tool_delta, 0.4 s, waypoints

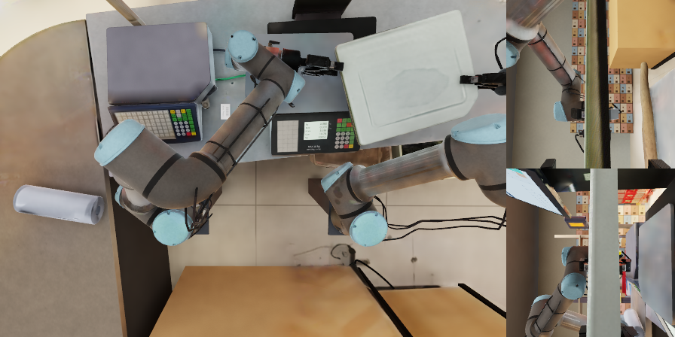R 569 977 167, -100 -4 3, -4 100 0, 26. L 225 984 200, 99 -2 -13, 2 100 -1, 70. Camera 1255, -2 100 -8, 100 2 0

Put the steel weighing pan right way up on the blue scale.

R500500500500500500474 L570503383483453484499
